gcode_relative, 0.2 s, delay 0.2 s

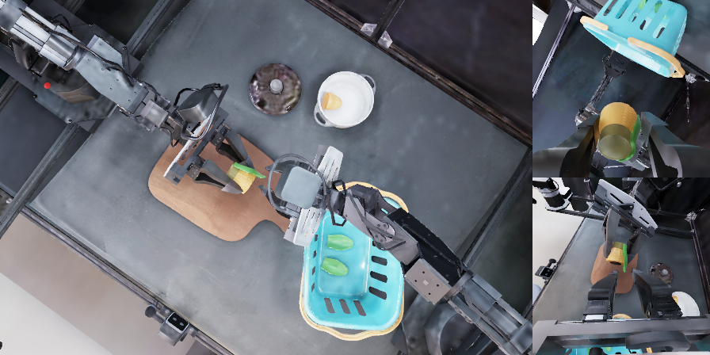R 28 7 225, -15 80 -58, 97 22 5, 23. L 7 44 219, -1 -98 -17, 87 8 -49, 39. Camera -18 -21 912, 7 5 -100, 57 -82 0

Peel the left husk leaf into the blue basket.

T1 G91 G1 X-0.1 Y2.5 Z-1.3 A0.0 B0.0 C0.0 S23.6
T2 G91 G1 X0.0 Y0.0 Z0.0 A0.0 B0.0 C0.0 S29.5
